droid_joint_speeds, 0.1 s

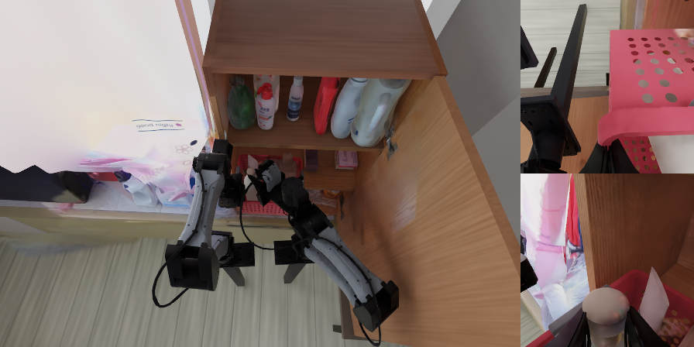R joints 34 21 18 -10 -8 -1, 200 22 199, 73 65 -22, 66 -75 -2, 24. L joints -8 61 56 -83 18 -92, 140 67 145, -2 -31 -95, 99 -10 1, 3. Camera -196 11 972, 46 -1 -89, -5 -100 -1

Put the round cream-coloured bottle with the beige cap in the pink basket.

[0.04, 0.02, -0.06, 0.06, 0.09, 0.01, 0.86, 0.00, 0.00, 0.00, 0.00, 0.00, 0.00, 1.00]
